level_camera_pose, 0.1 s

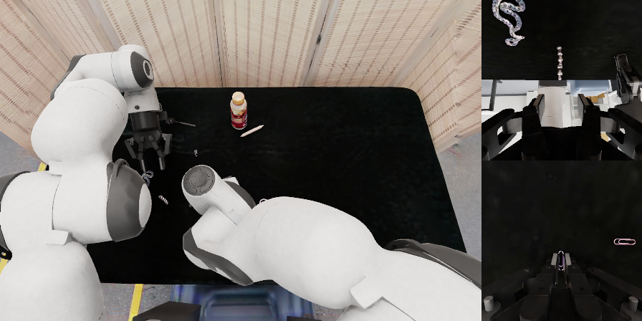R -94 837 165, 0 100 0, 34 0 -94, 7. L -272 719 282, 12 52 -85, 99 -4 11, 42. Camera 857, -1 92 38, 100 2 0
R476709291500600500534500406007 L432680320512552415599496511042

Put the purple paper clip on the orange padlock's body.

R477707292500600500536500407000
